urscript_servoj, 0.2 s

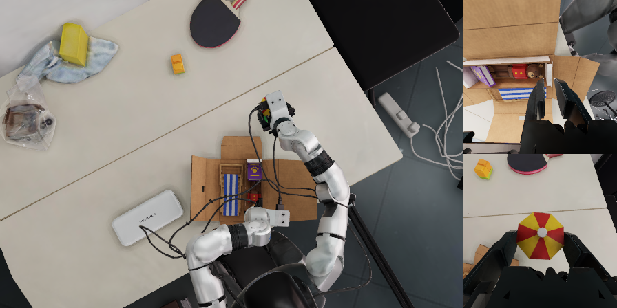R joints -73 -56 33 34 89 57 -34, 430 -258 126, 67 -14 -73, -18 -98 2, 63. L joints -111 7 -88 -7 -52 72 -36, 187 -62 61, 1 0 -100, -85 52 -1, 16. Camera 223 -8 1354, 12 -7 -99, -50 -87 0
servoj([-1.2821, -0.9754, 0.5712, 0.5988, 1.5586, 0.9946, -0.5848]) # right
rq_move(61) # right
servoj([-1.9437, 0.1217, -1.5290, -0.1157, -0.9005, 1.2616, -0.6315]) # left
rq_move(205) # left

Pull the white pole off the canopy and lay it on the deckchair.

servoj([-1.3310, -0.9918, 0.5563, 0.6153, 1.5878, 1.0465, -0.6133]) # right
rq_move(88) # right
servoj([-2.0232, 0.1521, -1.4821, -0.1309, -0.9331, 1.2784, -0.6973]) # left
rq_move(202) # left
